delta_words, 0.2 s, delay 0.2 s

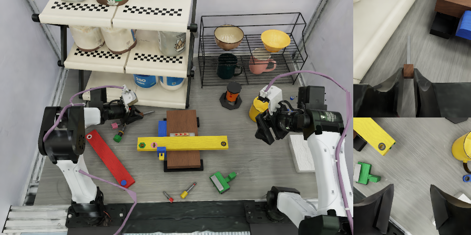R 275 743 419, -47 72 51, 73 0 68, 56. L -164 906 583, 84 40 37, 39 3 -92, 14. Camera 953, -1 85 53, 100 1 0

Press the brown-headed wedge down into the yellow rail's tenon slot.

R left 136 down 30 away 16 tipaway 8 ccw 28 tipleft 15 close 1 L right 5 up 141 away 4 tipaway 2 cw 1 tipleft 2 close 14
